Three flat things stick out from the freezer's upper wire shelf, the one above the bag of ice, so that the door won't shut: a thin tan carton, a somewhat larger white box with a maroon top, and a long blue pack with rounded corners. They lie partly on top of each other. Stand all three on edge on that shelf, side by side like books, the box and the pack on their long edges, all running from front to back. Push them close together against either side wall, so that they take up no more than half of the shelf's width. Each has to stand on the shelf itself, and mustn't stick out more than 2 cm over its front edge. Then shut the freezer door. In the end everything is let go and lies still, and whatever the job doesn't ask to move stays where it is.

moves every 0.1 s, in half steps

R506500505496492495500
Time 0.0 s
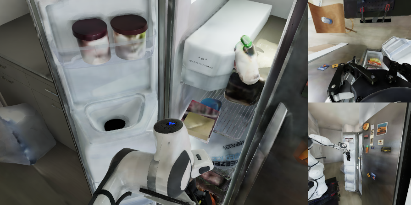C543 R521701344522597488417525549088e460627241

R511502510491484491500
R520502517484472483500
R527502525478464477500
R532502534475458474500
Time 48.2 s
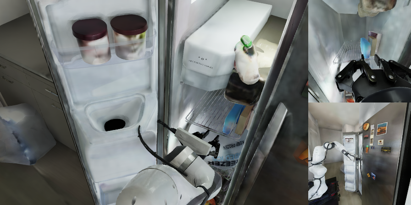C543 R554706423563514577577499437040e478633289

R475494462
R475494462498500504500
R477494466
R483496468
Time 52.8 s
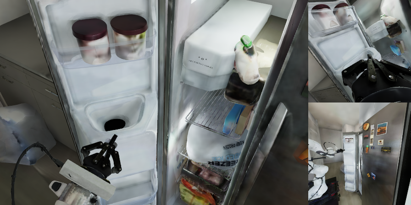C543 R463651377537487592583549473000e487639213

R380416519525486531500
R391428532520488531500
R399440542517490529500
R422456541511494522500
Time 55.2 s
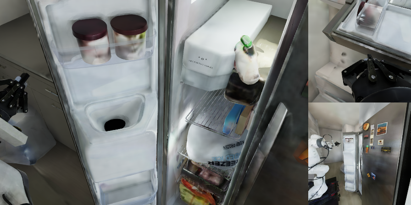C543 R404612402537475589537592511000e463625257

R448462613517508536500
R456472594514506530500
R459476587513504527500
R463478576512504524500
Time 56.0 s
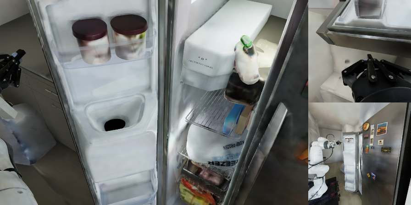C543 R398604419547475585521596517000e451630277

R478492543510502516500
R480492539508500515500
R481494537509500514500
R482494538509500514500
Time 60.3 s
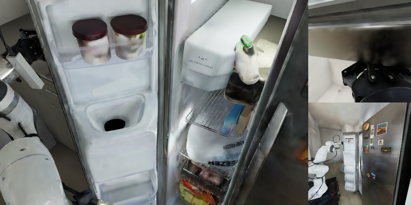C543 R413603448557474578516597520000e443644301

R525500434499512502500
R531500426498514504500
R537500411498516504500
R543502399498518504500
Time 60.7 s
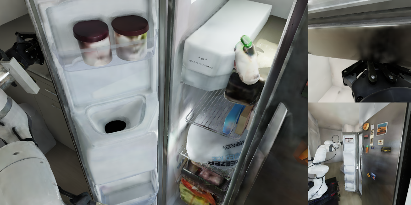C543 R413602441560474576516597520000e444641296

R553502385495520504500
R562504377495522504500
R560504394495520504500
R568504391495520504500
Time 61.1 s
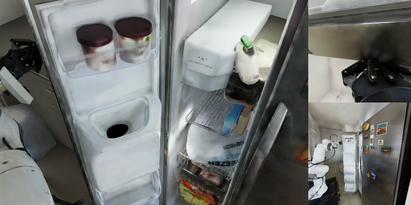C543 R415602430565475572517597519000e446636289

R572504387495522506500
R576506388495522506500
R583506383495522506500
R587504380495522506500
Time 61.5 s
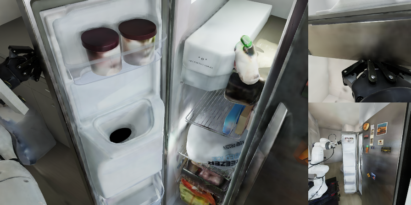C543 R418602419569476568517597517000e449632282

R592504379495522506500
R597506377496522507500
R602506377496522507500
R605508381495522506500
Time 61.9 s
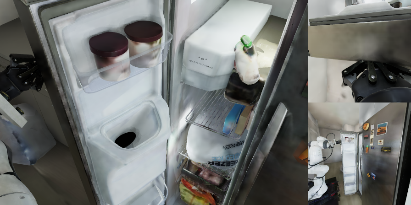C543 R426601405574478563517597515000e454628272

R607510384495522506500
R610510388495520506500
R609512390495520506500
R617514392495518506500
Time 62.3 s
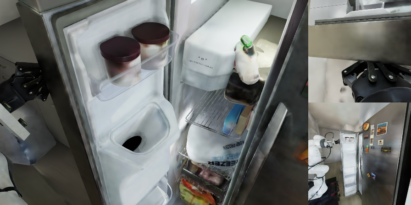C543 R433601395577479560517598513000e459626264

R623514393495516506500
R628514397494514508500
R636514402495512509500
R643514407495512509500
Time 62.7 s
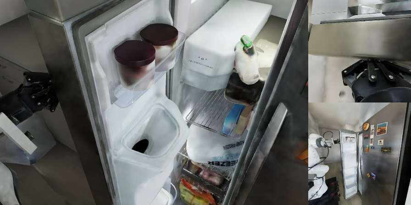C543 R444601383580479557517598512000e466625253

R621516427495510509500
R620518434494508508500
R622520439493506510500
R627520442493506510500
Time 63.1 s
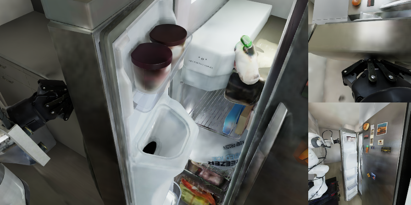C543 R454600375581480555516598512000e472626243

R633520443490504511500
R641522445490504511500
R648522448488504510500
R649524451488502510500
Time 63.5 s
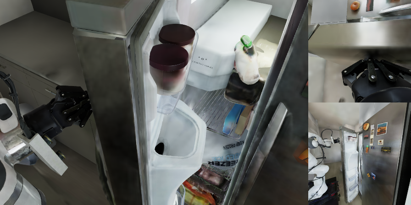C543 R466600369581481555514598512000e479629233

R653524457489498508500
R654524463489496508500
R653524466490492506500
R654524472491492504500
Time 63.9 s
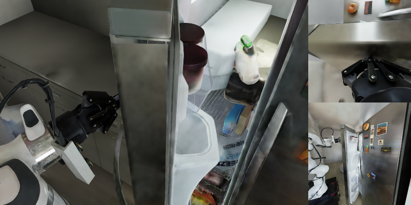C543 R481600364579484559511599511000e487634223

R653524478492490503500
R651524482492490503500
R650524490492490503500
R649524494491490504500
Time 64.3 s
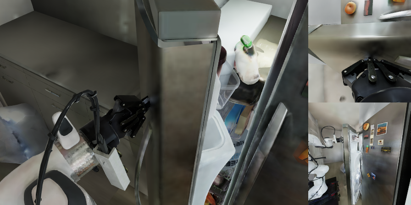C543 R496600362575484564511599512000e495641214

R646524501491490504500
R644524509491490504500
R640524516492488503500
R635524523492488503500
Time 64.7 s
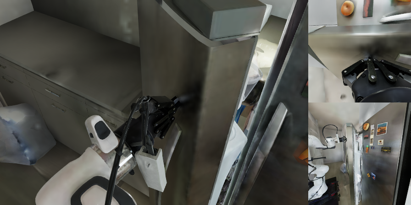C543 R512600362571485569510599512000e501647209

R633526531492488503500
R630526540491488504500
R627526546491488504500
R626526556490486506500
